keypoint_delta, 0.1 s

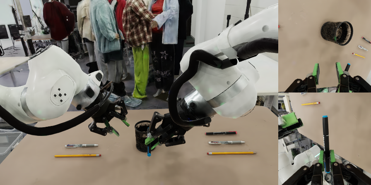R 13 403 488, -74 67 2, 67 74 -3, 10. L -83 392 557, 46 85 25, 75 -53 40, 35. Camera 555, -3 43 90, 100 6 0

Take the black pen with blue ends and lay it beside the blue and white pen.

R500500500507508500494493501 L508498497522485486515496495
